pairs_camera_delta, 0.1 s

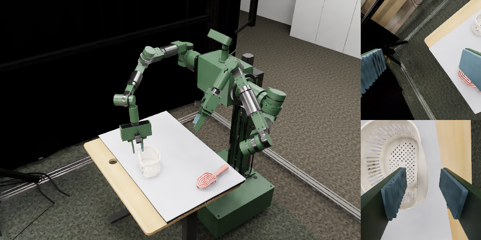R -221 153 1786, 3 87 49, -94 19 -28, 40. L 69 16 1433, -48 85 19, -1 -22 97, 86. Camera 1291, 0 -83 -56

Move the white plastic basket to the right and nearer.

R: position x=+0 y=+7 z=+5 rotation rx=+0.0 ry=+0.0 rz=+0.2 grip=-9 | L: position x=+0 y=+0 z=+0
